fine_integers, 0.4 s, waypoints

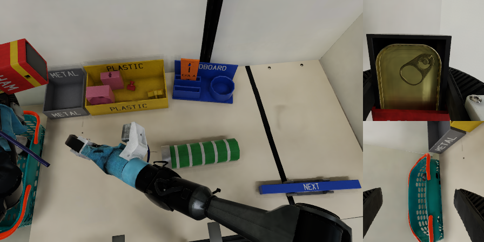R 310 164 179, 56 76 -34, -4 -38 -92, 89. L 427 318 333, 95 32 -4, 2 6 100, 66. Camera 114 -36 706, 41 -7 -91, -13 -99 2
30953,16444,17946,-19114,4285,-5530,8895,42731,31838,33336,10105,14954,13860,6618

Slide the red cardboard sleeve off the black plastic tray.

34959,13866,27208,-14726,7461,-6931,9040,40703,27155,29061,10503,14959,14349,2575
